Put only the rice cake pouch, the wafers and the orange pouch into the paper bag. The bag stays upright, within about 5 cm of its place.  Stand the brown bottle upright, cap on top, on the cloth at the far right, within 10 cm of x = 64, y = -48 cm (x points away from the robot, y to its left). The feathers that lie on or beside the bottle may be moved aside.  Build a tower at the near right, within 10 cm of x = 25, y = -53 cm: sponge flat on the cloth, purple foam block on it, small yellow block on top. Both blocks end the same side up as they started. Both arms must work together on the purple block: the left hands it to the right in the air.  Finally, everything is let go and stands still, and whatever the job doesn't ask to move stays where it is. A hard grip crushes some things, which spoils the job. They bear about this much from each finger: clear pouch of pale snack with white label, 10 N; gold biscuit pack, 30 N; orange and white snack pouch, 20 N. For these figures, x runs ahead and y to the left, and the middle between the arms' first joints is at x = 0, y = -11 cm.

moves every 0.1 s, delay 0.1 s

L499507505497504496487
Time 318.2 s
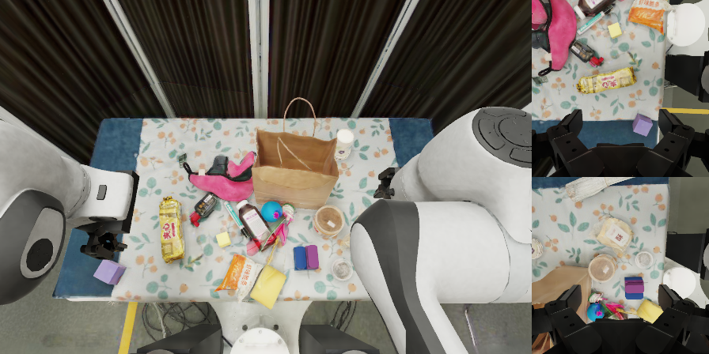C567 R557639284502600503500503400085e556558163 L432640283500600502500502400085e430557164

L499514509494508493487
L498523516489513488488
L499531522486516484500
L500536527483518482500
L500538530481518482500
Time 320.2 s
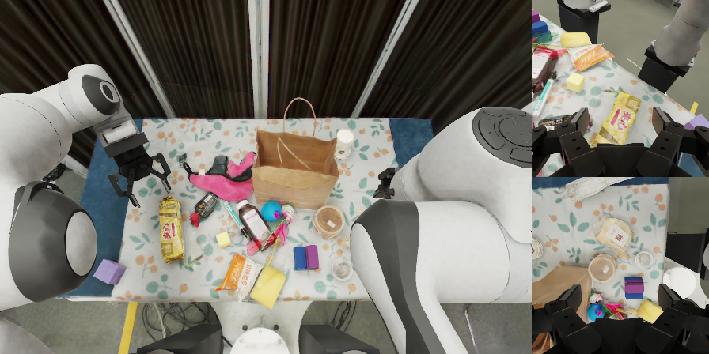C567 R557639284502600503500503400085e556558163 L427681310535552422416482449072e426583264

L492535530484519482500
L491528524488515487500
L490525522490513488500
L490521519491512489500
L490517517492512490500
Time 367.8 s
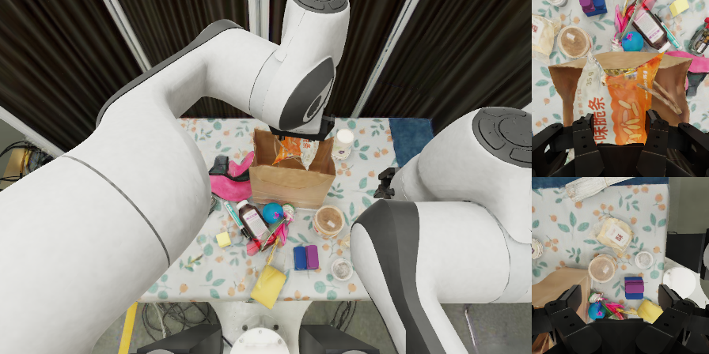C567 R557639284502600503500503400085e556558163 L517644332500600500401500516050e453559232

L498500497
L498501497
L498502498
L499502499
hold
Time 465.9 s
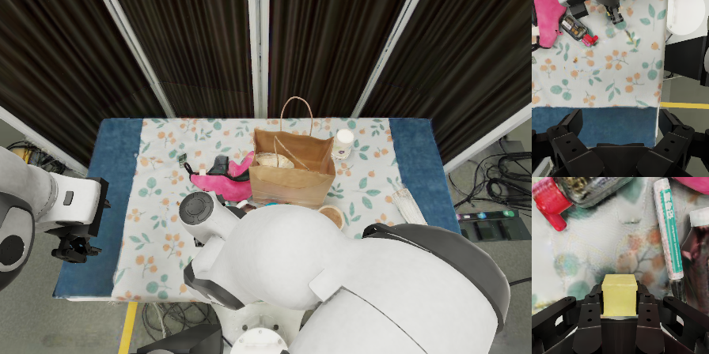C567 R468716288500600500594500533029e526567241 L416647281500600499501499400085e431557165

R501498499
hold
hold
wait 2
R502483499
R502465499
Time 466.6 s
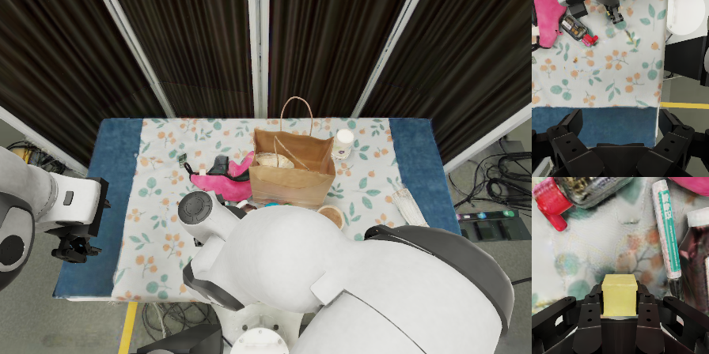C567 R468714289501600500594499533029e528564238 L416647281500600499501499400085e431557165

R513448497500503501490
R523436494500507502490
R542436490499510502490
R557441487499512502490
R561456485499509502490
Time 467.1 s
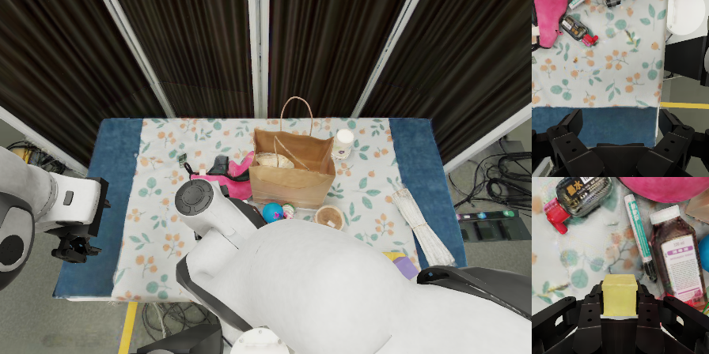C567 R479694289502600501598498522029e537556225 L416646281500600499501499400085e431557165

R557469484499507502490
R552479484499505502490
R537487487499503502490
R536489489499505503490
R538490490499508503490
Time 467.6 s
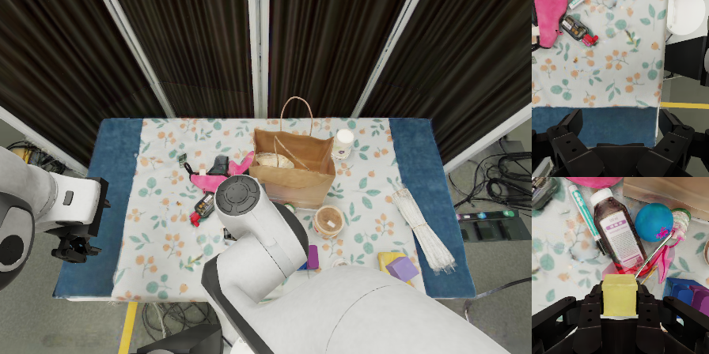C567 R495686285503600501599497513029e547550210 L416646281500600499501499400085e431557165

R543488490499511503490
R536489492499509503490
R537488491500509503490
R538488490500509503490
R543488489500511503490
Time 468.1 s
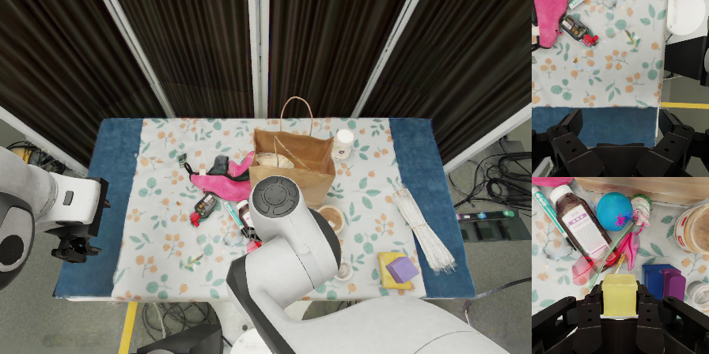C567 R509683283503600500600497499029e552549200 L416646281500600499501499400085e431557165

R536490491500509503490
R537490491500509503490
R538490491501509503490
R542490490501510503490
R535491492501507503490
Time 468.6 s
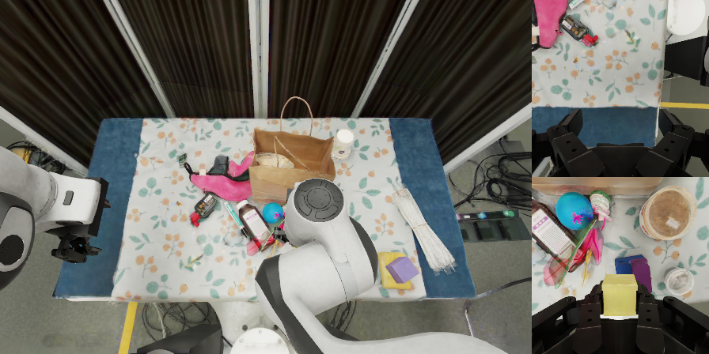C567 R526680279502600499599498483029e557550189 L416646281500600499501499400085e431557165

R537491491501507502490
R540490491501507502490
R545490491501508501490
R539491494501505501490
R541491493502506501490
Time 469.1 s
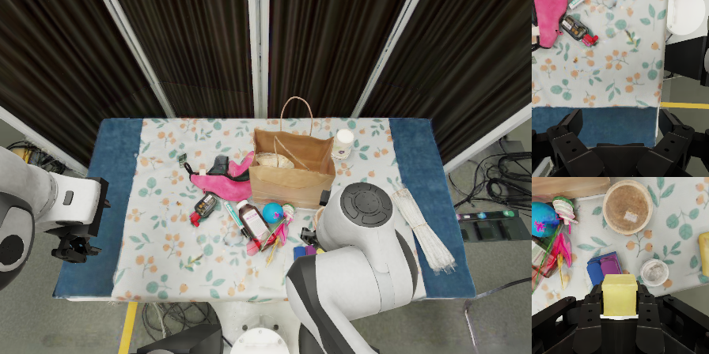C567 R539678277501600498596499472029e559552180 L416646281500600499501499400085e431557165

R543492493502507501490
R548492492502508500490
R540493493502506500490
R540493493502508500490
R542493492502509501490
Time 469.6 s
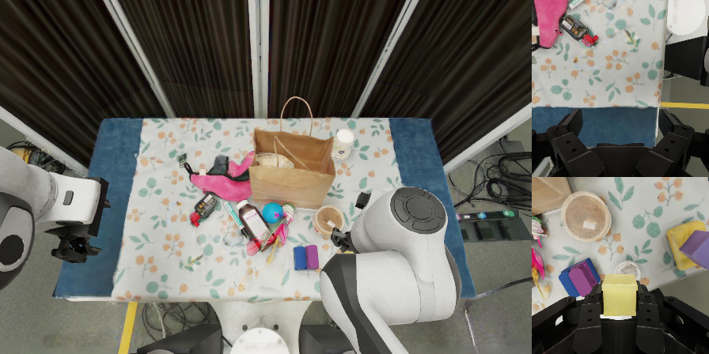C567 R555676274500600499591499458029e559554172 L416646281500600499501499400085e431557165

R547494491501511500490
R540495493501509500490
R540496493501507500490
R542497492502504500490
R547498491502504500490
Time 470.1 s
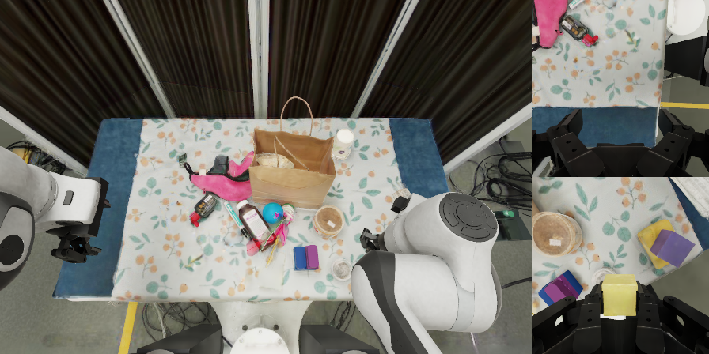C567 R568675271500600498585499447029e556555169 L416646281500600499501499400085e431557165

R539499492
R538506492502503501490
R537513492501504500490
R541519492502505500490
R532517496501503500490
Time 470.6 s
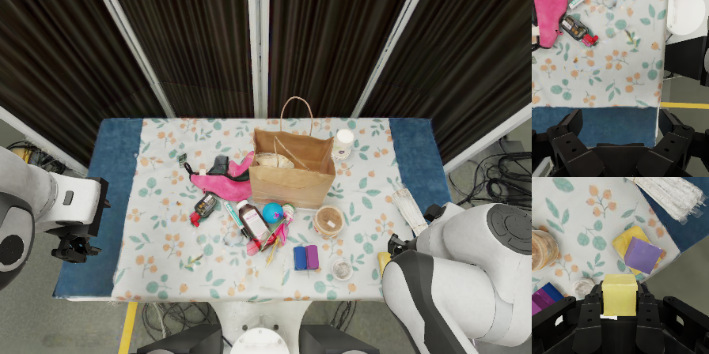C567 R583677267500600499579500439029e555555170 L416646281500600499501499400085e431557165

R528524498501502500490
R523528501500501500490
R520529502
R517530502
R514528502
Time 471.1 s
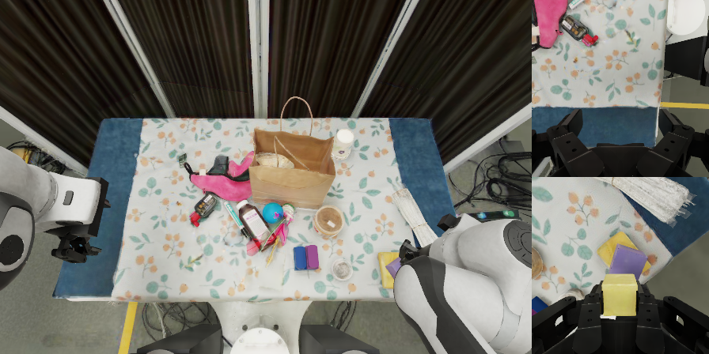C567 R588684266499600500576501435029e555553175 L416646281500600499501499400085e431557165

R512525503
R510522503
R510518503
R509516503
R509515503
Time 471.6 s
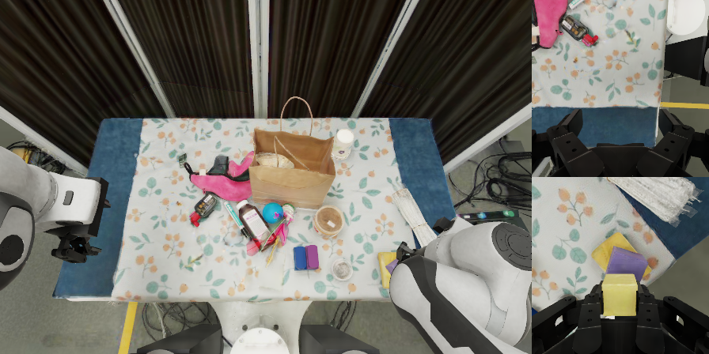C567 R588690266499600499576500435029e558551184 L416646281500600499501499400085e431557165

R509516503
R509516503
R508514503
R508511503
R508508503
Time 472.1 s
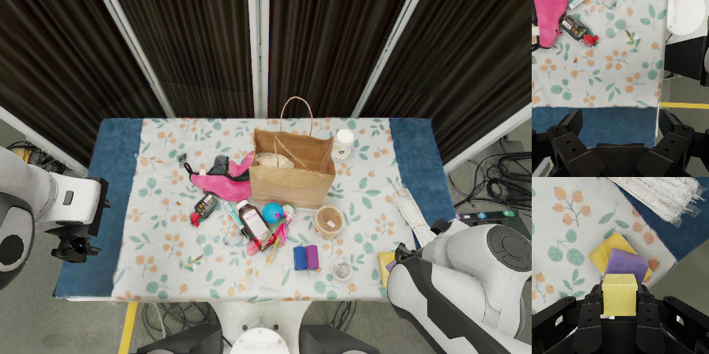C567 R589693266499600499576500435029e559550188 L416646281500600499501499400085e431557165

R508506504
R508506504
R507505503
R506505502
R505502502
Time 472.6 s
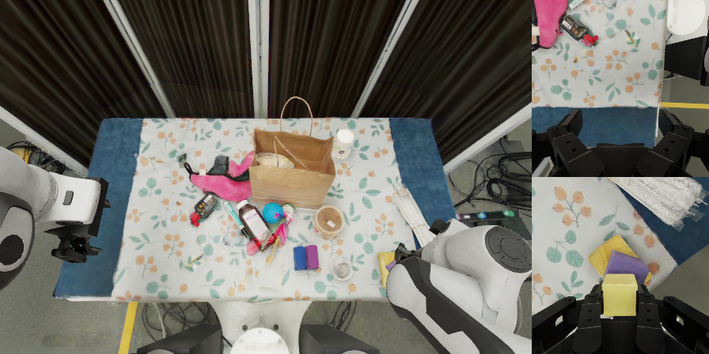C567 R590694266499600500578500437029e560550190 L416646281500600499501499400085e431557165

R504500502
R502498502
R500498502
R498498500
R498499500
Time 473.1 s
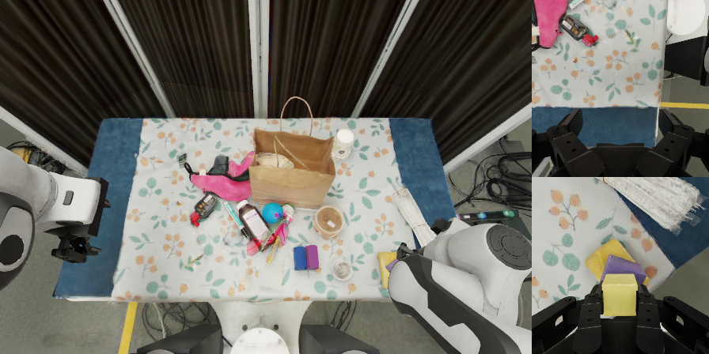C567 R591695267500600500578500438029e560549192 L416646281500600499501499400085e431557165

R497499499
R497499499
R497499499
R497499499
R497499499
R498499499
R498499499
R498499499
R499499499
R499499499
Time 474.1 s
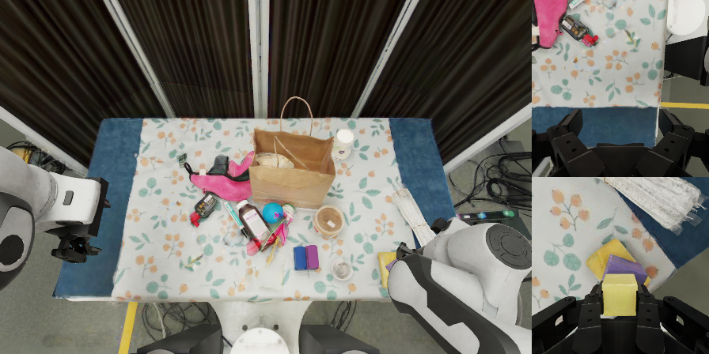C567 R591695267499600499578500437029e560549192 L416646281500600499501499400085e431557165

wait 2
R499499499500501500531
R499499499500501500531
R499499500500501500531
R500499500501501499519
R500499500501501499507
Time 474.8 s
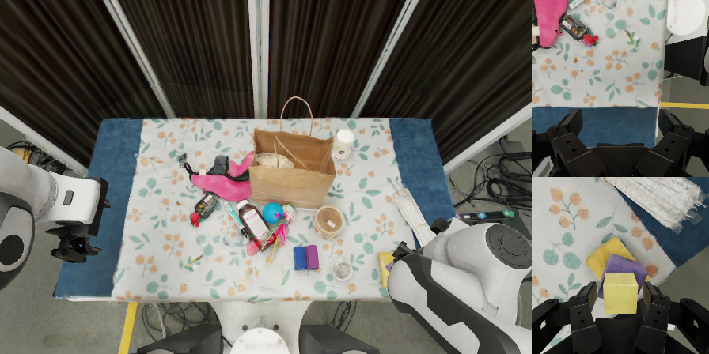C567 R591695267499600499578500437060e560549192 L416646281500600499501499400085e431557165

hold
hold
hold
hold
hold
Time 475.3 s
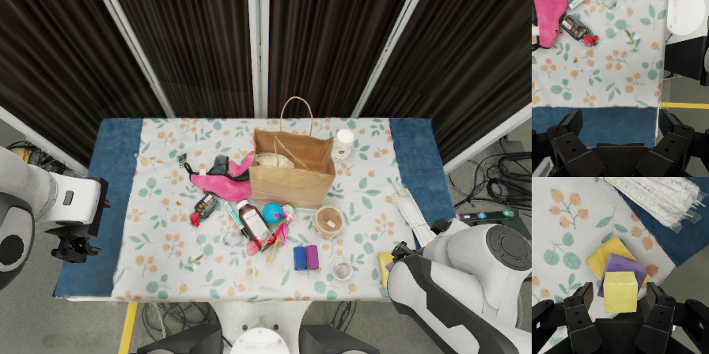C567 R590694266499600500577500436060e560550191 L416646281500600499501499400085e431557165

hold
hold
hold
hold
hold
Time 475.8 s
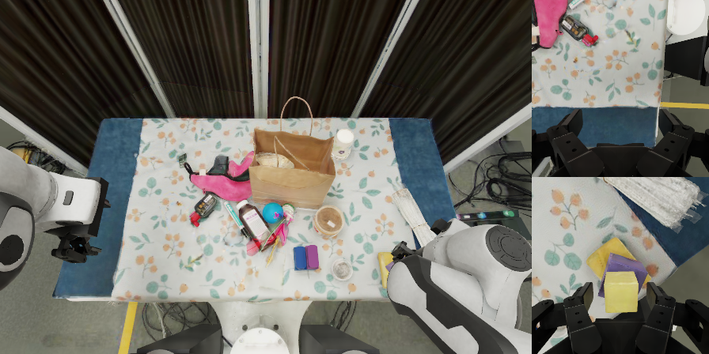C567 R590694267500600500577500436060e559550191 L416646281500600499501499400085e431557165

hold
R500483500499499500509
R500466500499499500509
R493454502499503501508
R487446506501506501500
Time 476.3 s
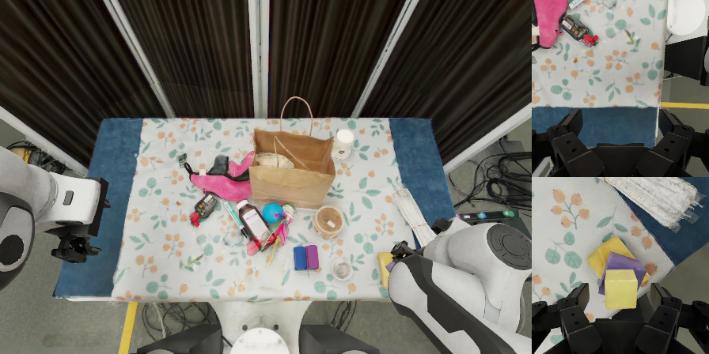C567 R590688267500600499577499436069e557551184 L416646281500600499501499400085e431557165

R473456510502513501500
R461470512502517502500
R459485511501516503500
R453494511500517504500
R450498511499518505500
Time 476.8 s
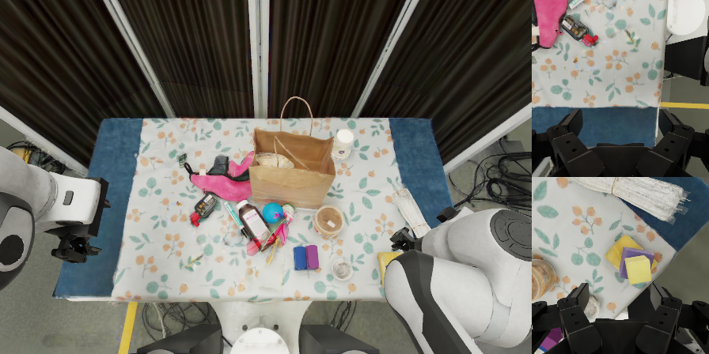C567 R581678271502600502564500423069e552554172 L416646281500600499501499400085e431557165

R455498510499516506500
R453496512499517506500
R451495513499519506500
R456495512499516505500
R453495514499517505500
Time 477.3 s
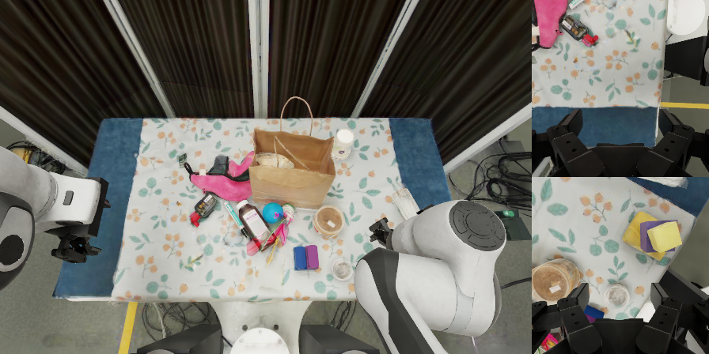C567 R566678274501600503542502409069e552554172 L416646281500600499501499400085e431557165

R450495516500519505500
R455496516500516505500
R452499517500517505500
R450501519499519505500
R455503518499516505500
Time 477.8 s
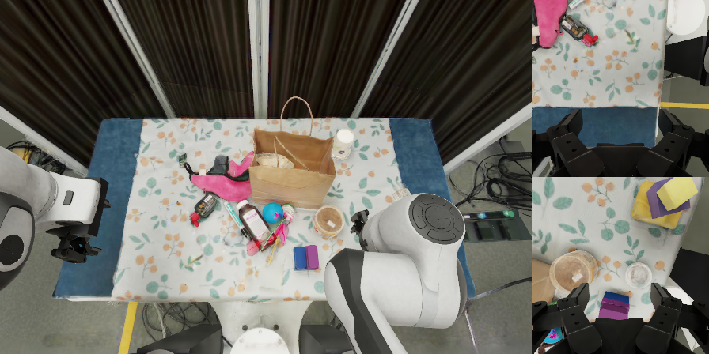C567 R554676278500600505521505402069e551554173 L416646281500600499501499400085e431557165

R451507520498517506500
R448510522498518506500
R452511520498516506500
R449513521497517506500
R447515522497519507500
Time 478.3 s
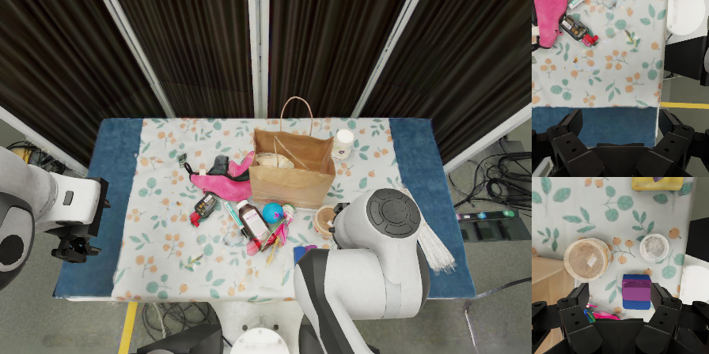C567 R541677283501600508499508400069e549552179 L416646281500600499501499400085e431557165

R453514519497516507500
R450516520497517507500
R448518520498519507500
R453517518498517506500
R451519519497518506500
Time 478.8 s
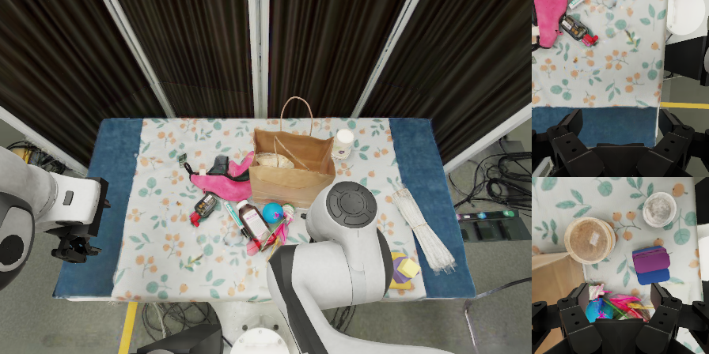C567 R527681288500599510475510404069e547550189 L416646281500600499501499400085e431557165

R451521520497519506500
R457520520497517506500
R456523521497517506500
R455525522497518506500
R459523520497516505500
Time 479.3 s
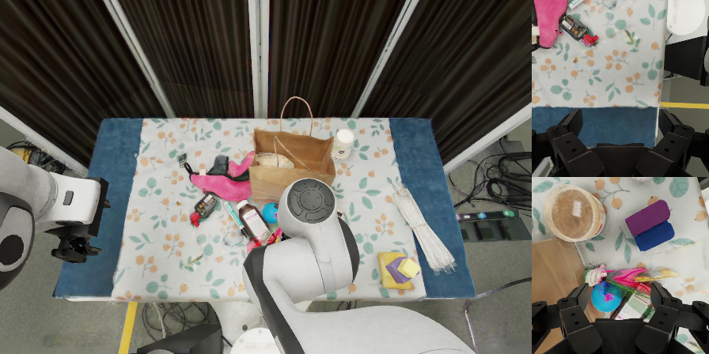C567 R514685292500599512453510412069e545550201 L416646281500600499501499400085e431557165

R455525521497517505500
R453526522497519506500
R457524520497517506500
R456525520496517507500
R459525519496516506500
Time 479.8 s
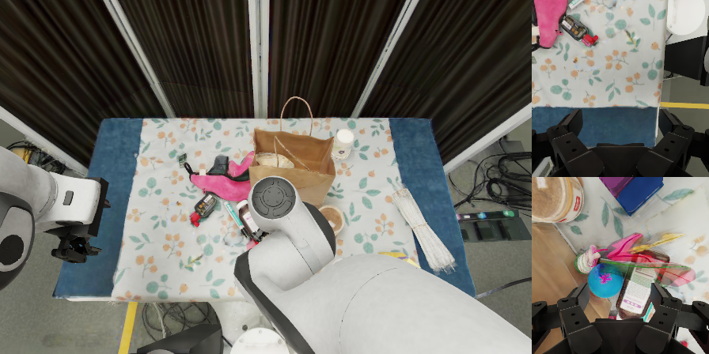C567 R502691297500599513434510425069e546552217 L416646281500600499501499400085e431557165

R461523518496515505500
R466522516496512505500
R471520514496510504500
R476518512497508503500
R480516511497507502500
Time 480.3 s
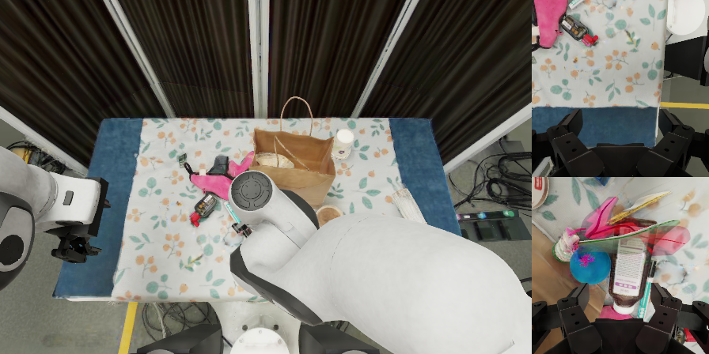C567 R493695301498599513423507437069e546555229 L416646281500600499501499400085e431557165

R482515510497506502500
R484515509497505501500
R485515509497505501500
R485515509497505501500
R486515508497504501500
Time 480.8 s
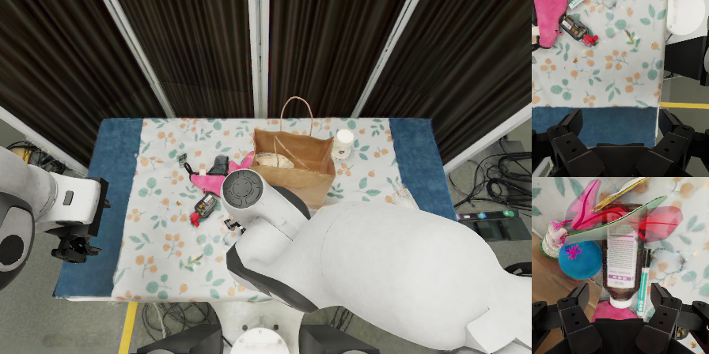C567 R489697303498599513418506443069e545556232 L416646281500600499501499400085e431557165

R489514507497502500500e489510517
R491513506e490509515
R493512505
R492511504497501501500
R493510504497501501500
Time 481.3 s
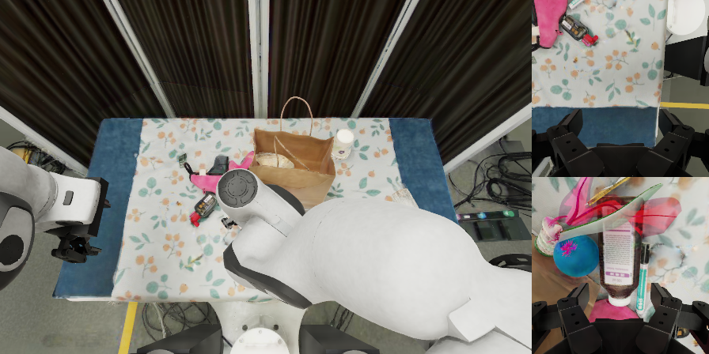C567 R487698304498599514418506443069e544558235 L416646281500600499501499400085e431557165

R494510504497502501500
R494510504497501501500
R495508502
R497505501
hold
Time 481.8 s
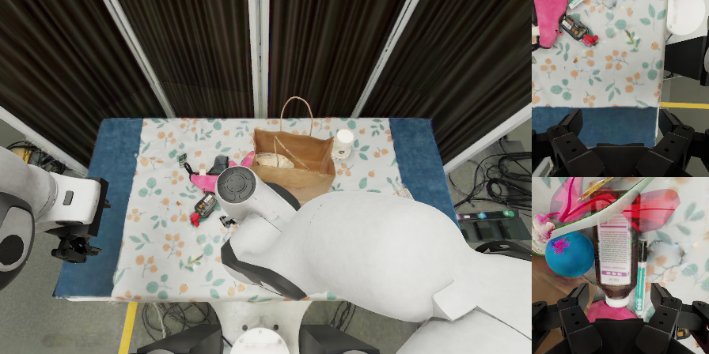C567 R485701305497599511417504445069e543559237 L416646281500600499501499400085e431557165

R501498500
R502496500
R502496500
R503497499
R503497499
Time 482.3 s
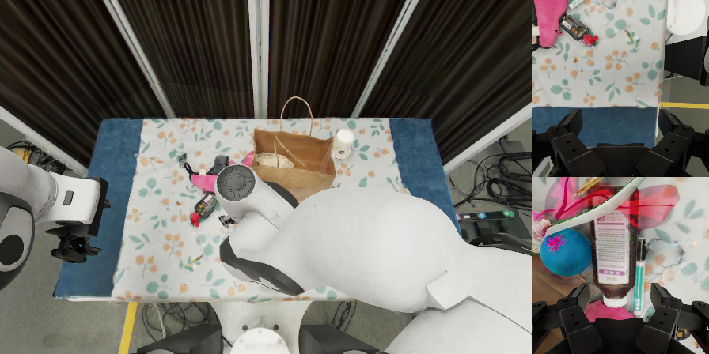C567 R485701305497599511417504444069e543560238 L416646281500600499501499400085e431557165

R503497499
R503497499
R502497499
R502497499
R502497499
R502497499
R501499498
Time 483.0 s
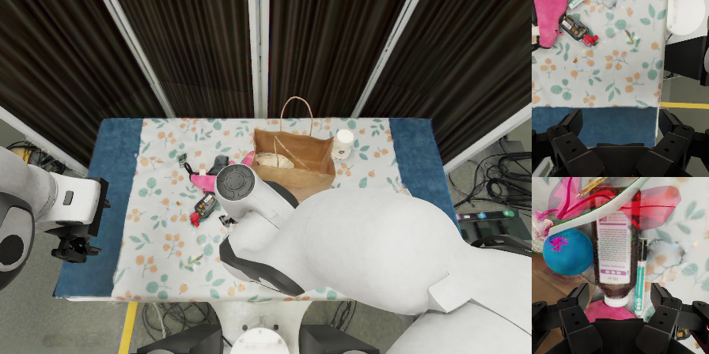C567 R485701305498599511417504444069e543559238 L416646281500600499501499400085e431557165

R501500498
R501501497
R501501497
hold
hold
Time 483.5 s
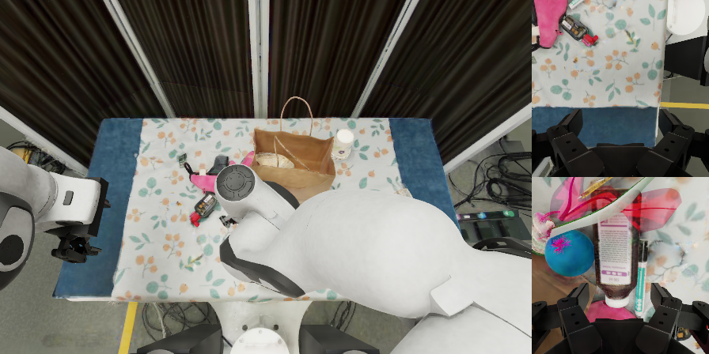C567 R486701305498599511417505444069e543559237 L416646281500600499501499400085e431557165

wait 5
R499510504
R500518506
R500520507
R498525508
R497528508e485515520
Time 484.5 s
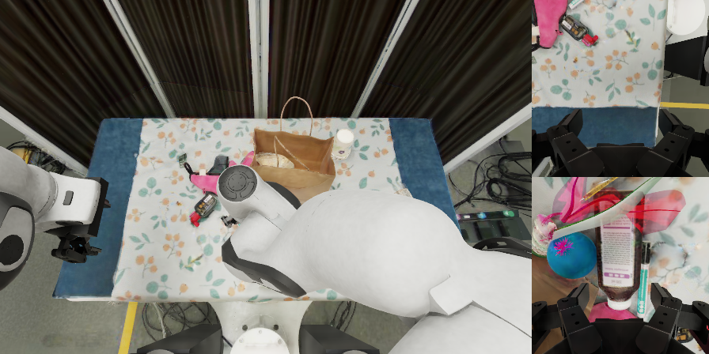C567 R487702305498599511417505444069e542560238 L416646281500600499501499400085e431557165

R495528508501501501500e482515520
R494526508
R493523506
R494521506
R494520507
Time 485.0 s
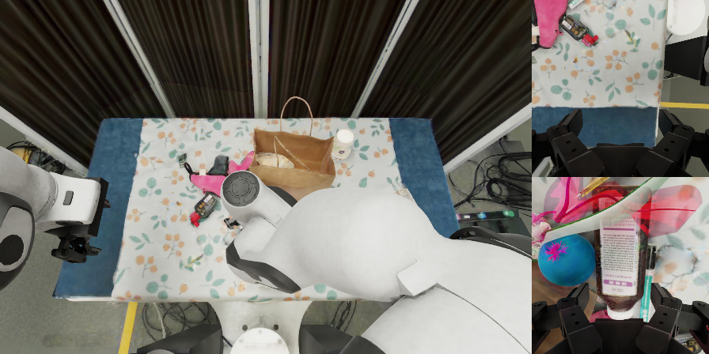C567 R487707305498599512418505443069e539562240 L416646281500600499501499400085e431557165

R494521508e483513514
R494521508e481513512
R494519507
R494516507
R495514507
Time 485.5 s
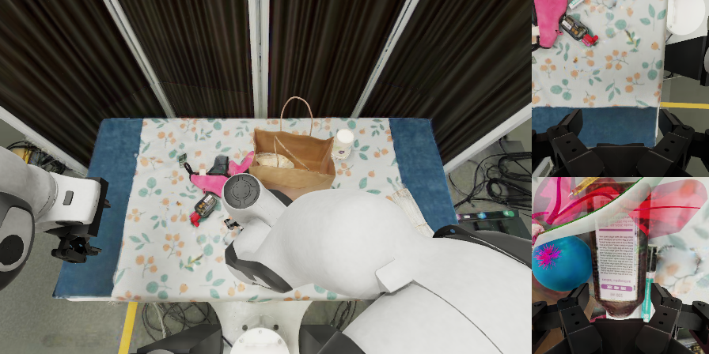C567 R487710305498599512417505445069e536563241 L416646281500600499501499400085e431557165

R496513509
R496512509
R496512509
R496512507
R497510505
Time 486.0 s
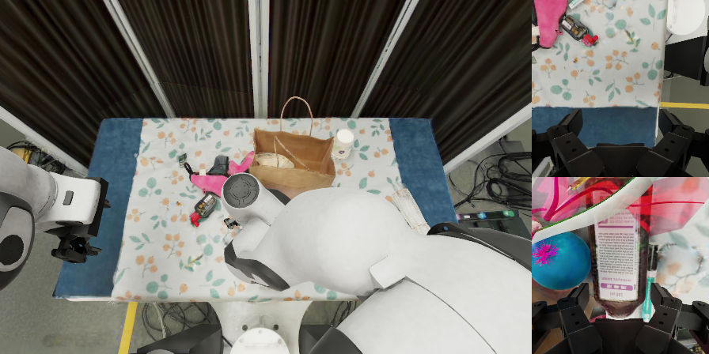C567 R487711307498599512417505445069e535564242 L416646281500600499501499400085e431557165

R497506502499499500476
R498502501500500500476
R499498500500500500478
R501498498500500500488
R502499497500500500488
